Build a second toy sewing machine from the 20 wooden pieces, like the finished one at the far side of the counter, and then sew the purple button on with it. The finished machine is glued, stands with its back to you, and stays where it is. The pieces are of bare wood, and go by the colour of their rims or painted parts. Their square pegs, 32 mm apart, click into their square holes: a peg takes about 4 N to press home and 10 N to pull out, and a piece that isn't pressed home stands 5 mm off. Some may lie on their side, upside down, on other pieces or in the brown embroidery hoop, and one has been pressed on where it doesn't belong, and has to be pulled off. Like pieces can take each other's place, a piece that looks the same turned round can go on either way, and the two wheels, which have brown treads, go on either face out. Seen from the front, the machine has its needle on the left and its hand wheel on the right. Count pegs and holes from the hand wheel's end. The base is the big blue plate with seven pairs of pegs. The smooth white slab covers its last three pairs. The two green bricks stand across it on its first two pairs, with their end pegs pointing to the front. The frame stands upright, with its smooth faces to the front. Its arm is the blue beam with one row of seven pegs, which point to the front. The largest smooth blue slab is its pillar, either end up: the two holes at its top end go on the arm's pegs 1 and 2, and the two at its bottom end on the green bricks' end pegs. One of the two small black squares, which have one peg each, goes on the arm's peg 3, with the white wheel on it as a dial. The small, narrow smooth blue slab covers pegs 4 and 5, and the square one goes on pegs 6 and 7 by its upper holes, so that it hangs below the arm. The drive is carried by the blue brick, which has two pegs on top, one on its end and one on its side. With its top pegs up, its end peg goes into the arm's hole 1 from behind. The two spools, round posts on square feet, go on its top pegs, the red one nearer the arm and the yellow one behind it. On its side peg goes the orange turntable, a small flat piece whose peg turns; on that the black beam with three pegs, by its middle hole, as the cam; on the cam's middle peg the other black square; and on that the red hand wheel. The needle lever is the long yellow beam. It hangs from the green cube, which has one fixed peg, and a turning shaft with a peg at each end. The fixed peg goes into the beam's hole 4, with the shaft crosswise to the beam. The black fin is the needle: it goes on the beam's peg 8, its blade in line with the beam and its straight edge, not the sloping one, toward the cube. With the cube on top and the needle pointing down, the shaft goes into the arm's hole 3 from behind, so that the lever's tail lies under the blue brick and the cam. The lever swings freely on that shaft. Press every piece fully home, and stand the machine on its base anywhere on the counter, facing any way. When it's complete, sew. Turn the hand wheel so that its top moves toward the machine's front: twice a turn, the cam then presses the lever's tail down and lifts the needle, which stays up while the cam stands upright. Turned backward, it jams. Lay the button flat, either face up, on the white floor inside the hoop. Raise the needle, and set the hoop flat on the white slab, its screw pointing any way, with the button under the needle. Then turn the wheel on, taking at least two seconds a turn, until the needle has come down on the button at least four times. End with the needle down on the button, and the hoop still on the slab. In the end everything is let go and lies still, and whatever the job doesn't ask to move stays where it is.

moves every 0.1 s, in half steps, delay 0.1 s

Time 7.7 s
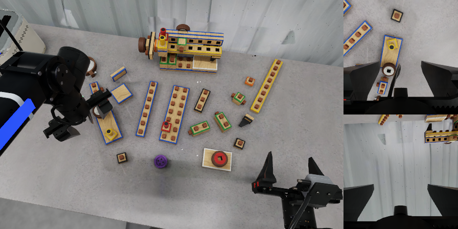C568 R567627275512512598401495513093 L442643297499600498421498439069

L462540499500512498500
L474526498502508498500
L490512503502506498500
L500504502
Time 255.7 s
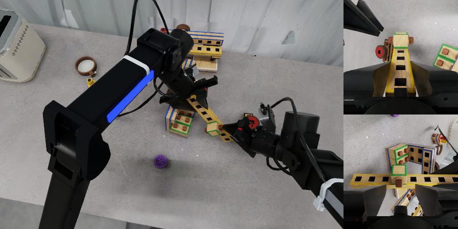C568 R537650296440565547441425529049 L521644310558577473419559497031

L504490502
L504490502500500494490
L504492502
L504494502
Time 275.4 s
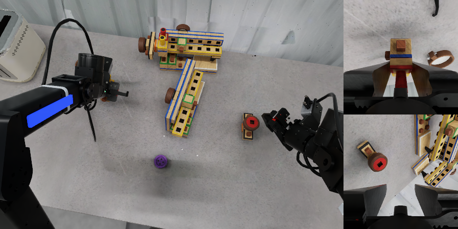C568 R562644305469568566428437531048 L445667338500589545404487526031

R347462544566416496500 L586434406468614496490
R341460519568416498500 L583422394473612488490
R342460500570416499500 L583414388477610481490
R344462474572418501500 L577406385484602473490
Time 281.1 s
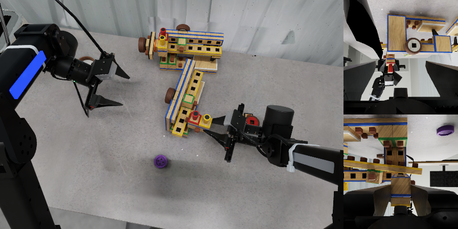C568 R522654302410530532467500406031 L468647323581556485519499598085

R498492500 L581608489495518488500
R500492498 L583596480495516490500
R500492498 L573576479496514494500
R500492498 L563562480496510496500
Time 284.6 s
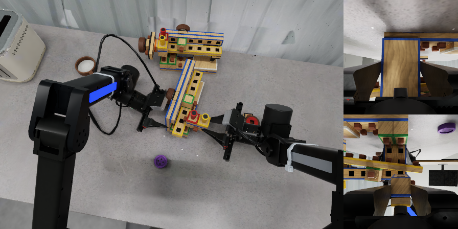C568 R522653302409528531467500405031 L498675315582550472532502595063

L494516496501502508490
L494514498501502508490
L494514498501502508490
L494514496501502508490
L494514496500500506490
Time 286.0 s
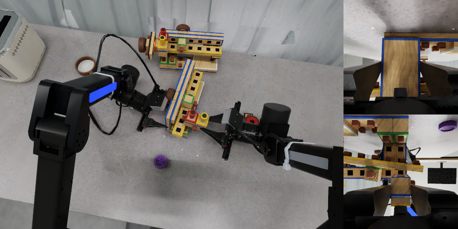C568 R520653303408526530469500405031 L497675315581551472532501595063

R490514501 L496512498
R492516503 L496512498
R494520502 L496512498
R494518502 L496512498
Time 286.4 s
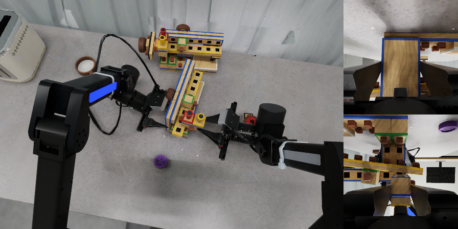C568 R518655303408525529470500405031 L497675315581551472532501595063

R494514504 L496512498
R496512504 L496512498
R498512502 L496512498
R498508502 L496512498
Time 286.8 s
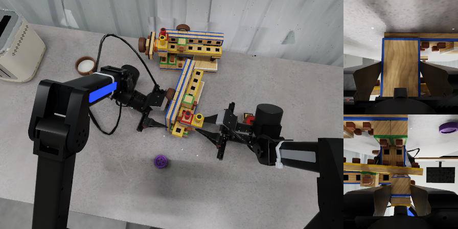C568 R517656304408525529470500405031 L497675315581551472532501595063

R498508502 L496512498
R498510502 L496512498
R498510502 L496512498
R500510502 L496512498
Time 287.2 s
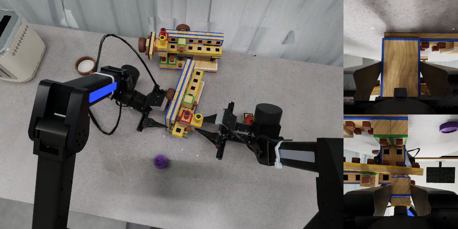C568 R517656304408525529470500405031 L497675315581551472532501595063

R502510502 L496512498
R502510502 L496512498
R502510502 L496512498
R502508502 L496512498
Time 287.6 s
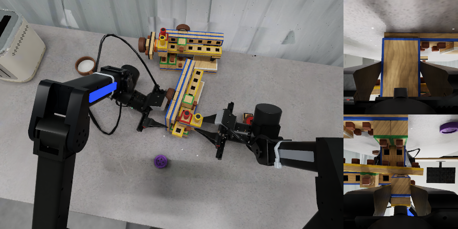C568 R517656304408525529470500405031 L497675315581551472532501595063

R500504500 L496512498
L496512498
L496512498
L496512498
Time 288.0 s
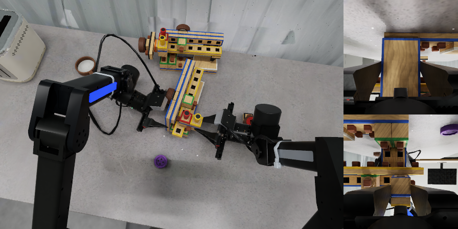C568 R517657304408526530469500405031 L497675315581551472532501595063

L496512498
L496510498
L496512498
L496512498
R498500500 L496512498
L496510498
L496512498
R500500502 L496512498
L496512498
R498500502 L496512498
L496512498
L496512498
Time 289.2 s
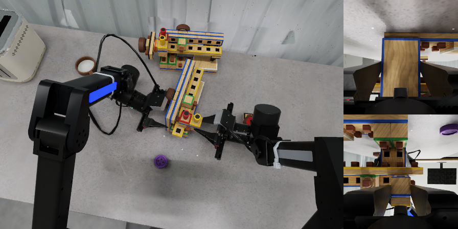C568 R516657304408526530469499405031 L497675315581551472532501595063

R498500502 L496512498
L496512498
L496512498
R498500502 L496512498
L496512498
R496500502 L496512498
R496500502 L496512498
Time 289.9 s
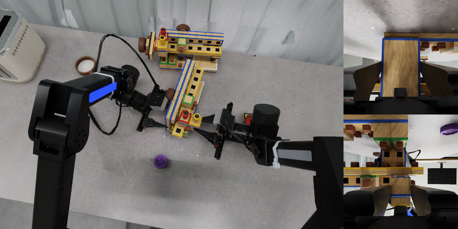C568 R516657304408526530469499405031 L497675315581551472532501595063

R492500503 L496512498
R490500503 L496512498
R492500503 L496512498
L498510498
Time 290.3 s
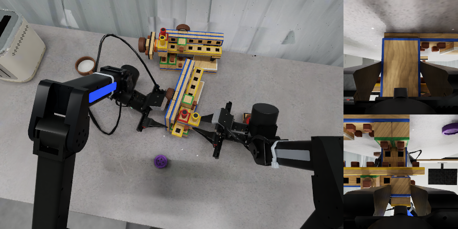C568 R515657305408526531468500405031 L497675315581551472532501595063

L498510498
L498512498
L498512498
L498512498
L498510498
L498510498
R492496499 L507512489498504506490
R484494497500496502490 L517512481498506506490
R478492497502492504490 L524512472496508504490
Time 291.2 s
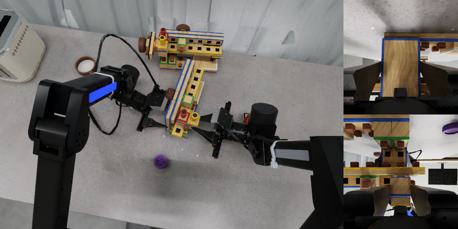C568 R515657305408526531468499405031 L497675315581551472532501595063

R474490498504490504490 L534512466494510504490
R478490495504492504490 L532512468494510504490
R484490495504494504490 L530512468494508502490
R484490495504494504490 L530512468494508502490
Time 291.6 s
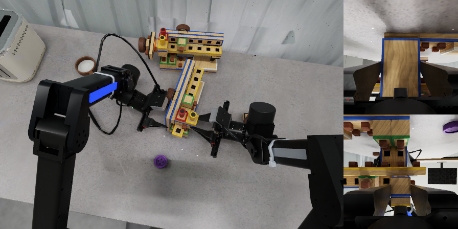C568 R514657305408526530469499405031 L498675315580552472532501595063

R484490495504492502490 L530512468494508500490
R484490495504492502490 L530512468494508500490
R484490495504492502490 L530512468494508500490
R484490493504494502490 L530512468494510502490
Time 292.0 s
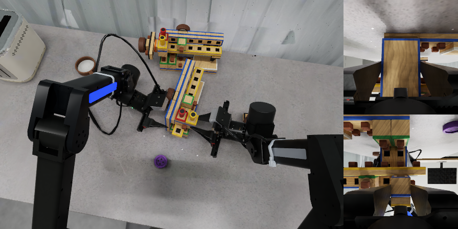C568 R514657305408526530469499405031 L498675315580553472532501595063

R484490493504494502490 L530512468494510502490
R484490495504494502490 L530510468492508501490
R484490495504494502490 L530512468492508501490
R484490495504494502490 L530512468492508501490
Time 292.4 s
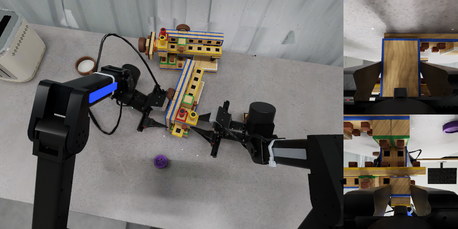C568 R514657305408526530469499405031 L498675315580553472532501595063

R494496498502498502490 L511504487498504500490
R504502502500502500490 L493494509502498500490
R502500502500500500519 L496496506
R500500502500500500519 L498496502
R500500502500500500516 L498496502
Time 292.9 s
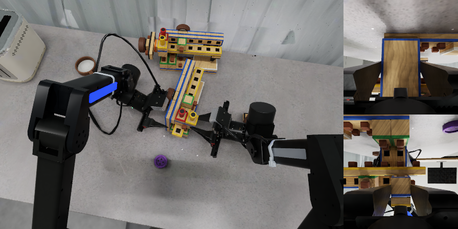C568 R514657305408525530469499405039 L498675315580553472532501595063

L498496502
L500496502
L498496504
L498498502
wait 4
R518496495 L504484502502500498490
R535490490 L506468502502502496490
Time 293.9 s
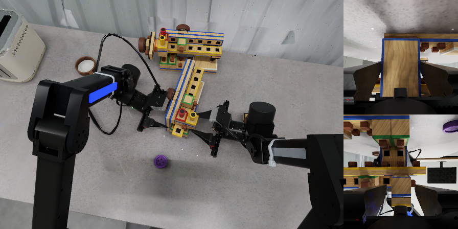C568 R514657305408525529469498405048 L498675315580554472532501595063

R576484493493512492500 L506460494502494496490
R604480501487524485500 L507454484499488492490
R633486505474544472500 L509450477499480488490
R647494506465560460500 L512448475501474482490
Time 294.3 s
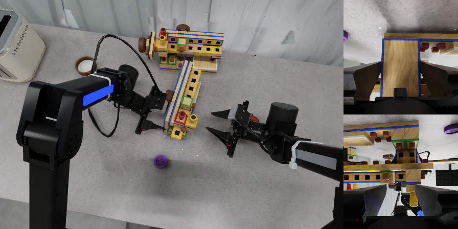C568 R529654306414532539458496409048 L495673312578559476528502596063

R652498488457566455500 L513446477503472482490
R654498468453568455500 L513444481505472480490
R647496442453568459500 L511440487507472478490
R641494425455568461500 L509438491509470477490
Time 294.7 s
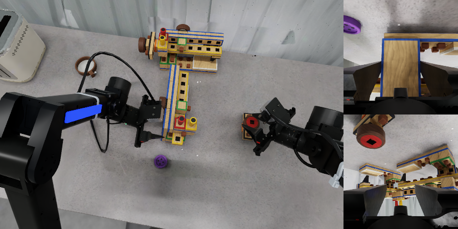C568 R561651303453567557420495440048 L492671304579561493504505600063

R624490410458564465500 L504436500513466477490
R614488400458560467500 L499434508515464477490
R588486406464550472500 L489434523517460477490
R569486415470542478500 L482436533519454479490
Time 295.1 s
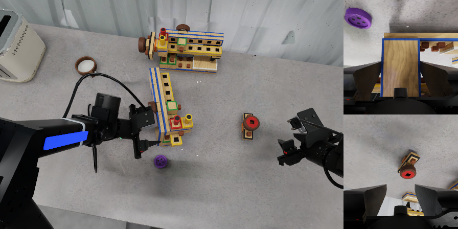C568 R581648289487585551404503471048 L487669301578561513479506598063

R544486441481528485500 L475442552521448481490
R529490458487518489500 L474446566523448482490
R515492479494508494500 L480452586523448484490
R507494491 L485456599525448486490
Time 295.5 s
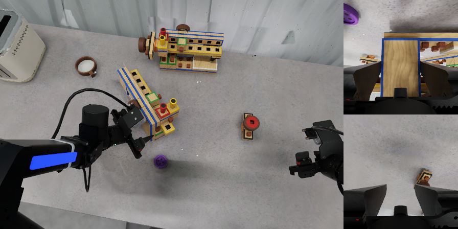C568 R588647278502591542401509486048 L479669306567561541444505583063

R502496498 L499464606525456488490
R502496500 L511470607523462490490
R502496500 L529470602525472490490
R502496500 L532474594523476490490
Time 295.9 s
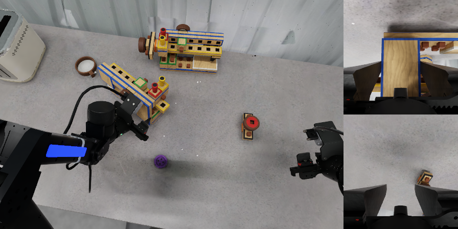C568 R589647278503591541401509486048 L475672321550561562422502562063

R502496500 L537476578519482491490
R502496500 L539478568517486489490
L531486546515494491490
L522494531514498493490
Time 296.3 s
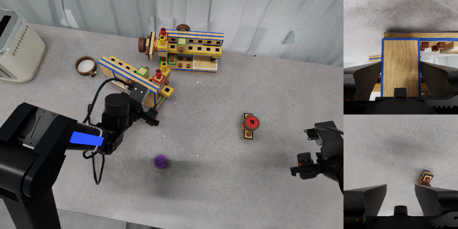C568 R589646278503591541401510487048 L479673332542557571414500551063

L517504511506502496490
L512516499500504498490
L510514495
L510510495
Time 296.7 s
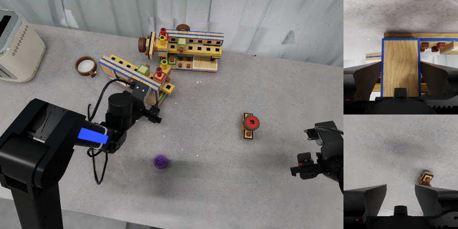C568 R589646278503591541401510487048 L480675335542554573413500550063

L510508493
L510508493
L510508493
L510508493
L510508493
L510508493
L505512492496504500490
L501516490494502500490
L497520488492500503490
L493524486490500503490
L493522486492500503490
L495522486492500503490
L497520486492500503490
L497520486492500503490
L495520488492500503490
L495520488492500503490
L495520488492500503490
L497520488492500503490
L497518490494500502490
L497516490494500502490
R497500514496494498500 L495516492494500502490
R494500526490486499500 L495516492494500502490
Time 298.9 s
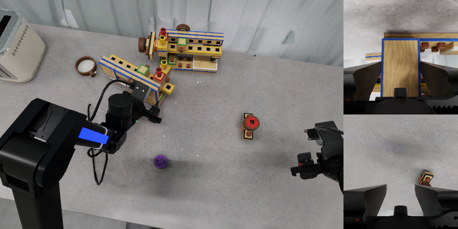C568 R589646278503591541401510487048 L480675335542554573413500550063

R480508557480468495512 L497516492494500502490
R467514576472454494512 L497516492494500502490
R450530590467444492518 L497516492494500502490
R440542590463440490512 L495516492494500502490
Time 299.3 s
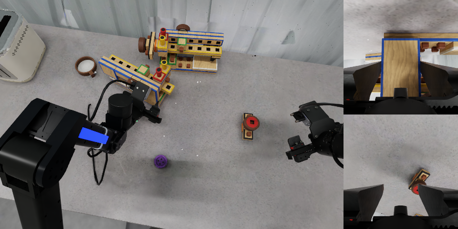C568 R585647291499595530407510465061 L480675335542554573413500550063

R429558581463440488509 L495516492494500502490
R425568571465442488500 L497516492494500502490
R433572549471452490500 L497516492494500502490
R444572532475460492500 L497516492494500502490
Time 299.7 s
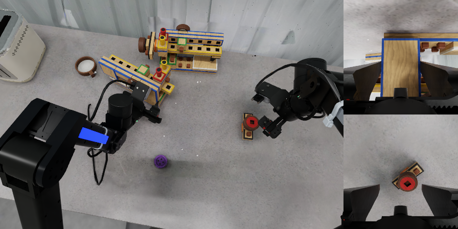C568 R572657308498600510427505432072 L480675335542554573413500550063

R469556512484478495500 L497516492494500502490
R486546501490490497500 L495516492494500502490
R496526496 L495516492494500502490
R498514496 L497516492494500502490
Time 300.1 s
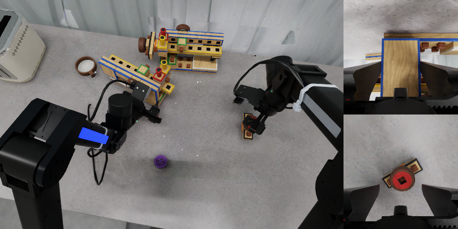C568 R566666312501600501437502422072 L480675335542554573413500550063

R498508494 L497516490494500502490
R498510494 L497516490494500502490
R498508494 L497516492494500502490
R498508494 L495516492494500502490
R498508494 L495514492494500502490
R498506496 L497516492494500502490
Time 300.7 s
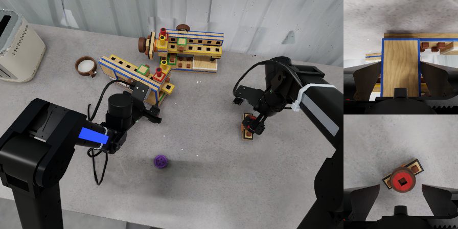C568 R567667311501600501437501422072 L480675335542554573413500550063

R498502498 L497516492494500502490
R500502498 L497514492494500502490
L495516492494500502490
L495516492494500502490
R500514500 L497516492494500502490
R500526500 L497516492494500502490
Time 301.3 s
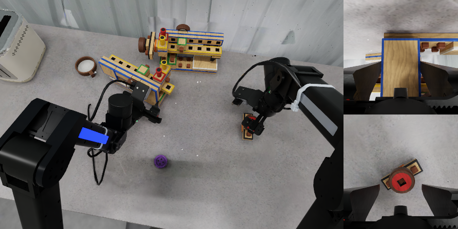C568 R566668311501600500438501422072 L480675335542554573413500550063

R500536500 L497516492494500502490
R500538502 L497516492494500502490
R500530504 L497516492494500502490
R500520504 L495516492494500502490
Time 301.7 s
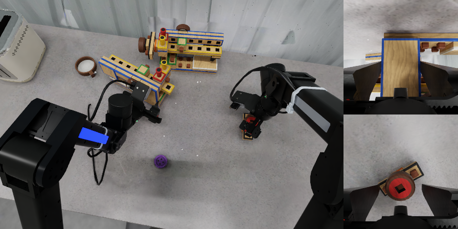C568 R566674310501600499438500422072 L480675335542554573413500550063

R500508504502500500460 L495516492494500502490
R500504502502500500460 L497516492494500502490
R500500502502500500460 L497516492494500502490
R500500502500500500460 L495516492494500502490
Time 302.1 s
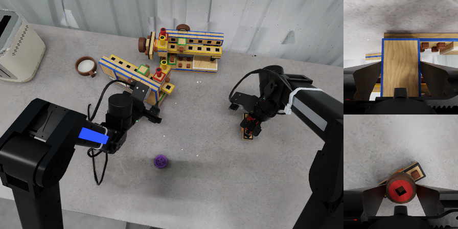C568 R566676311501600500438500422051 L480675335542554573413500550063

R500500502500500500460 L495516490494500502490
R500500502500500500460 L497516490494500502490
L497516492494500502490
L497516492494500502490
L497514492494500502490
L497516492494500502490
L495516492494500502490
L495516492494500502490
L497516492494500502490
L497514492494500502490
R500484500 L497516492494500502490
R500466500 L495516492494500502490
R482458529515514513490 L495516492494500502490
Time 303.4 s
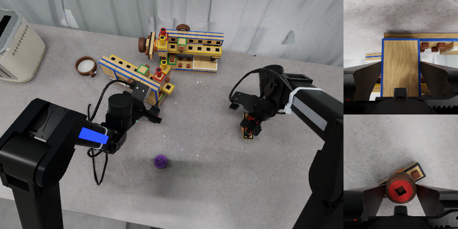C568 R566675311501600500438501422051 L480675335542554573413500550063

R466454558530528528490 L497516492494500502490
R438478592545542551490 L497516492494500502490
R423498611555550567490 L497516492494500502490
R415498608555546579490 L497516492494500502490
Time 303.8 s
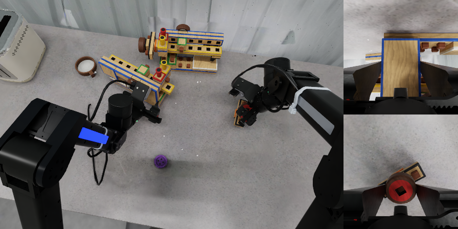C568 R559671322484597520425501434051 L480675335542554573413500550063

R413486602556540585490 L495516492492500503490
R415464576550526587490 L495516492492500503490
R415448556546514587490 L497518490492500503490
R417434520540498584490 L497518488492500503490
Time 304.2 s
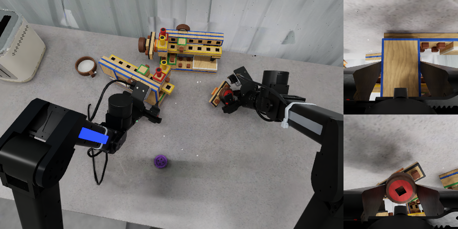C568 R544671336450569553417478449051 L480675335542554573413500550063

R417426493535488580490 L497518488492500503490
R413422464529476570490 L497518490494500502490
R410424448526468562490 L497516490494500502490
R409440462519472543490 L495516492494500502490
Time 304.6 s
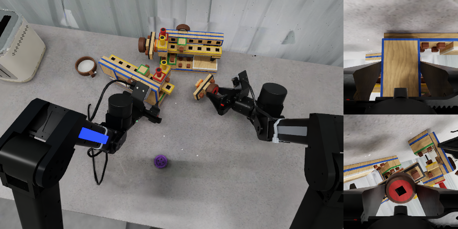C568 R527660333420524556441451436051 L480675335542554573413500550063

R417456481512480527490 L495514492494500502490
R440472504505490512490 L497514492494500502490
R461484513502496506490 L497516492494500502490
R485494511 L497516492494500502490
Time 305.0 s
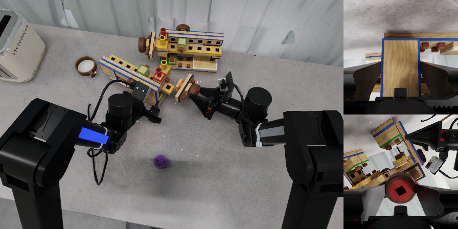C568 R514655331413512548453448428051 L480675335542554573413500550063

R498498504 L495516492494500502490
R502496502 L495516492494500502490
R502494502 L497516492494500502490
R500494502 L497514492494500502490
R500494502 L497516492494500502490
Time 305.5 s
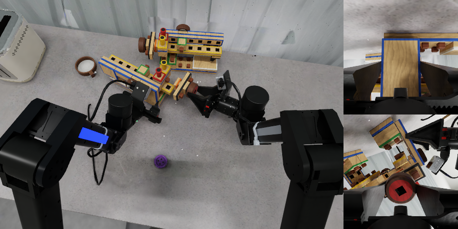C568 R514655332413512549453448429051 L480675335542554573413500550063

R500494502 L497516492494500502490
L497516492494500502490
L495516492494500502490
L495516492494500502490
R496498498 L497516492494500502490
R492500499496498502490 L497516492494500502490
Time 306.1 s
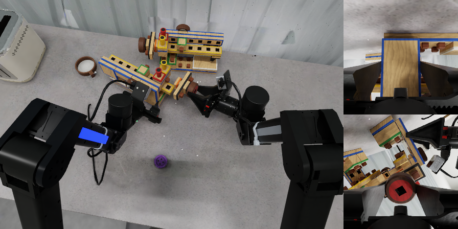C568 R514655332414512549453448429051 L480675335542554573413500550063

R488500501 L497516492494500502490
R486500505 L497516492494500502490
R486506505 L495516492494500502490
R486510505 L495516490494500502490
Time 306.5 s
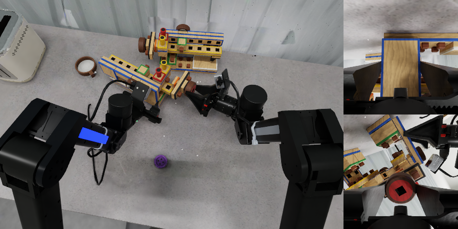C568 R512654332413511548454447429051 L480675335542554573413500550063

R490512503 L497516492494500502490
R492508505 L497514492494500502490
R494508504 L497516492494500502490
R494508504 L497516492494500502490
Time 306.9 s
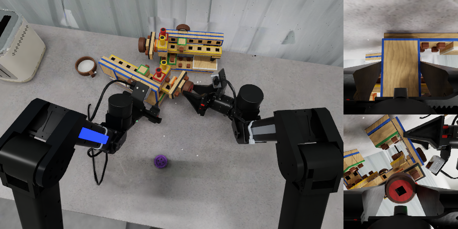C568 R510655333413511548454447429051 L480675335542554573413500550063

R494508502 L495516492494500502490
R494508502 L495516492494500502490
R494508502 L497516492494500502490
R494506502 L497516492494500502490
